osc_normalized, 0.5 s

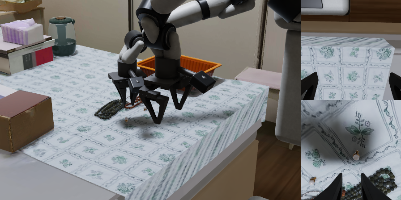R 491 75 62, 1 -1 -100, 54 84 -1, 23. L 213 271 176, -2 -1 -100, -4 100 -1, 89. Camera -327 1080 616, 54 -74 -39, -81 -59 0

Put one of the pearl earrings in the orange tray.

[-0.001, 0.020, -0.076, -0.003, 0.000, 0.027, 0.49, 0.000, 0.000, 0.000, 0.000, 0.000, 0.000, -0.97]
